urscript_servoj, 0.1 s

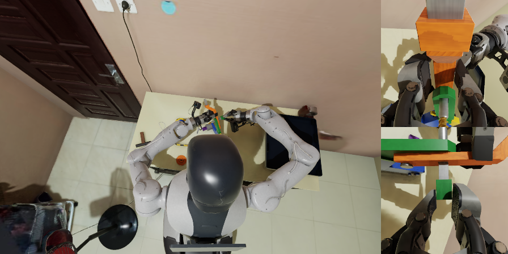R joints 11 -32 -24 -82 -85 -26 -43, 483 -165 154, 16 85 -50, 67 27 69, 20. L joints 38 -66 -24 -82 -6 -15 -7, 498 -99 179, 42 -91 -1, -61 -29 74, 27. Camera 26 56 1227, 34 1 -94, -1 -100 -1
servoj([0.1895, -0.5663, -0.4171, -1.4364, -1.4837, -0.4503, -0.7570]) # right
rq_move(213) # right
servoj([0.6614, -1.1475, -0.4225, -1.4291, -0.1048, -0.2609, -0.1279]) # left
rq_move(198) # left

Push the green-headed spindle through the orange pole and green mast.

servoj([0.1887, -0.5666, -0.4154, -1.4503, -1.4779, -0.4506, -0.7427]) # right
rq_move(255) # right
rq_move(255) # left
